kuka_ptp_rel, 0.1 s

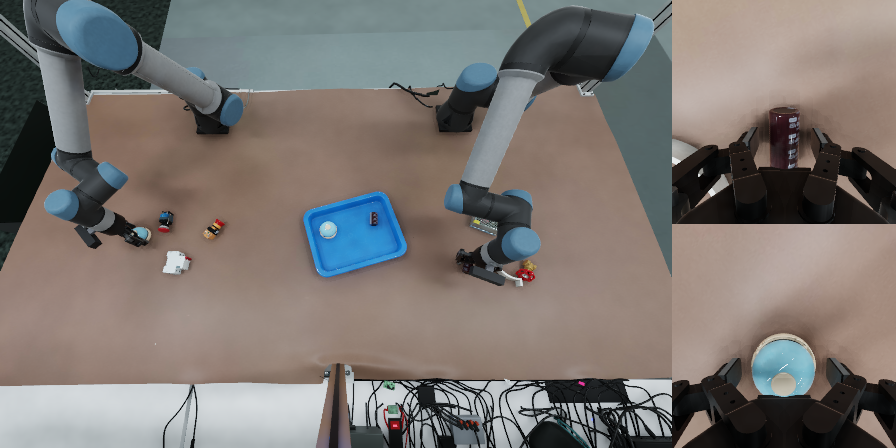R joints -214 -63 110 -137 -90 9, 539 -723 19, 0 0 -100, -67 -74 0, 85. L joints -196 -56 97 -131 -90 6, 646 486 22, -1 0 -100, -37 -93 0, 53. Camera 828 35 938, -34 -2 -94, -1 100 -2

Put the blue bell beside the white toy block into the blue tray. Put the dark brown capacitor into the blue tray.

R: PTP_REL {A1 0.00, A2 0.08, A3 0.07, A4 -0.05, A5 0.00, A6 0.00}
R: GRIP(80.8)
L: GRIP(49.3)
